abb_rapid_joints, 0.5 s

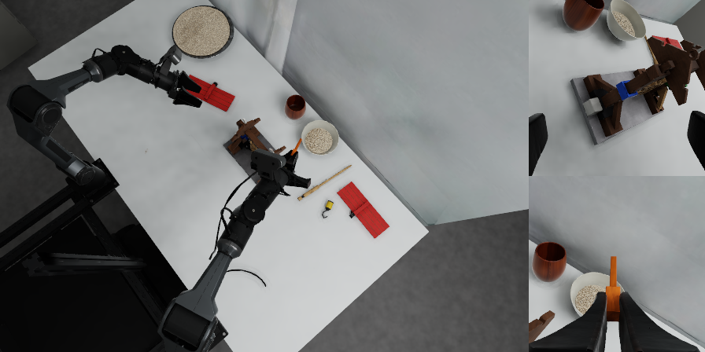R joints 24 100 -75 -70 8 51, 495 -108 276, 88 27 -39, 40 -86 30, 9. L joints 17 100 -66 -68 59 64, 418 241 199, 49 -71 -51, -37 -70 62, 99. Camera 259 -277 1132, 16 20 -97, 77 -64 0
T_ROB_R: MoveAbsJ [24.0,99.5,-74.6,-69.8,8.2,51.1], vmax, fine, tool0;
T_ROB_R: g_MoveTo 9.2;
T_ROB_L: MoveAbsJ [16.6,99.6,-65.6,-67.9,58.9,64.2], vmax, fine, tool0;
T_ROB_L: g_MoveTo 99.4;

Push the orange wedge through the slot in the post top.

T_ROB_R: MoveAbsJ [37.8,100.0,-81.8,-68.3,28.8,58.2], vmax, fine, tool0;
T_ROB_R: g_MoveTo 0.0;
T_ROB_L: g_MoveTo 99.8;
